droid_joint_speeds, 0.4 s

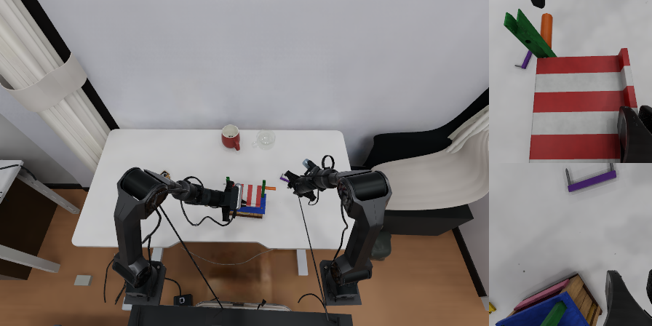R joints 11 110 -44 46 12 9, 334 -199 134, 29 23 -93, -59 -72 -37, 24. L joints -31 116 -42 66 -34 -3, 257 -1 156, 12 -72 -69, -96 9 -26, 5. Camera -135 -16 1090, 52 1 -85, 1 -100 -1

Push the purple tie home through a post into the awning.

[-0.14, 0.08, -0.07, 0.22, 0.19, 0.26, 0.77, 0.00, 0.00, 0.00, 0.00, 0.00, 0.00, 1.00]
